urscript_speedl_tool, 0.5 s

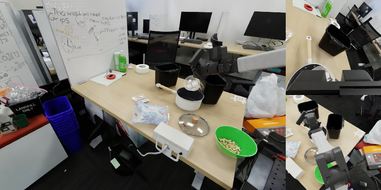R 319 324 696, -34 45 83, 61 -57 56, 5. Camera 532, 1 55 83, 100 -1 0

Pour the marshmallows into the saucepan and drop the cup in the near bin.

speedl(in_tool([0.000, 0.000, 0.000, 0.00, 0.00, 0.00]), a=5)
rq_move(247)
